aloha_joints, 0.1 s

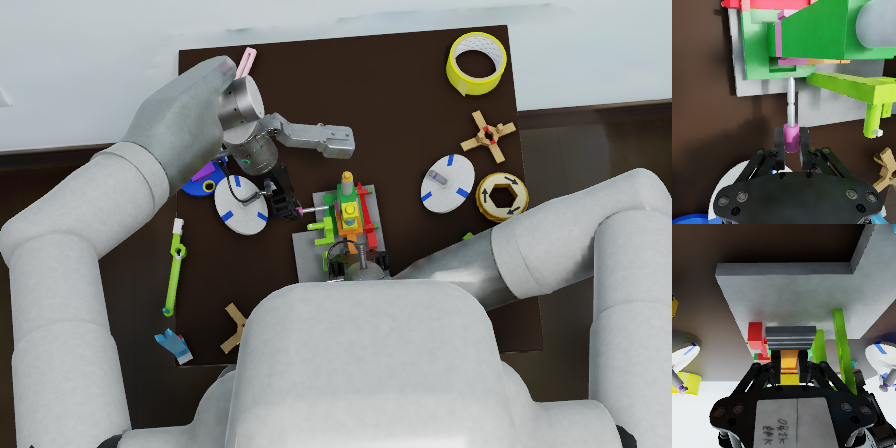R joints 61 15 -125 -95 -62 21 61, 322 -15 60, 49 6 -87, -12 99 0, 14. L joints -60 15 98 -47 -29 28 -61, 399 77 62, -26 -30 -92, -94 -12 31, 12. Camera 10 23 1291, 28 -1 -96, -3 -100 0
[-1.039, 0.267, 1.711, -0.820, -0.503, 0.497, -1.060, 0.18, 1.063, 0.256, -2.189, -1.661, -1.081, 0.358, 1.064, 0.20]

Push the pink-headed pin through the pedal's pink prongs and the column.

[-1.037, 0.264, 1.709, -0.821, -0.505, 0.497, -1.059, 0.00, 1.063, 0.256, -2.189, -1.661, -1.081, 0.358, 1.064, 0.00]
